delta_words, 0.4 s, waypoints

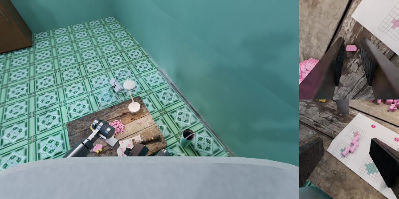R -167 930 262, -58 71 40, 57 1 82, 58. L -265 957 319, 0 100 -1, 83 -1 -56, 19. Base. Camera 984, -1 80 60, 100 1 0

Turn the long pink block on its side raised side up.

R right 0 close 2 L right 2 down 3 away 3 tipaway 0 open 1
